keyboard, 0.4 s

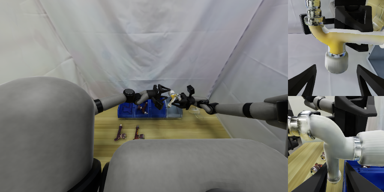R 177 418 348, -99 -5 -13, -14 11 98, 26. L 145 382 386, 97 15 21, -12 99 -11, 60. Base. Camera 617, 0 72 69, 100 1 0

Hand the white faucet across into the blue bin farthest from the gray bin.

R> x26 L> d11 f3 w4
